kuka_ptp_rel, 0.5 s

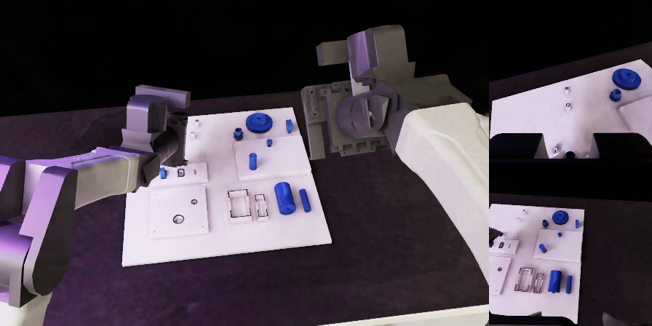R joints -1 72 70 -43 -1 1, 328 -249 223, 71 1 -70, -1 -100 -2, 73. L joints -26 128 88 11 -1 0, 540 -11 65, 79 -37 -48, -43 -90 -1, 10. Camera -128 -10 731, 67 -14 -73, -21 -98 -1

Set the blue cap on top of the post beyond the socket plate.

L: PTP_REL {A1 0.28, A2 1.40, A3 -1.74, A4 3.67, A5 0.11, A6 0.12}
L: GRIP(0.0)
